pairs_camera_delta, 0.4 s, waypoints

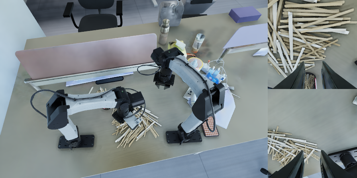R 157 -12 831, 1 52 85, 96 22 -15, 30. L -56 164 825, -2 53 85, -66 63 -41, 32. Camera 896, -1 -52 -85

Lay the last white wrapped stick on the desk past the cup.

R: grip=-1 | L: position x=+77 y=+24 z=+21 rotation rx=+0.6 ry=+4.8 rz=+5.3 grip=+1
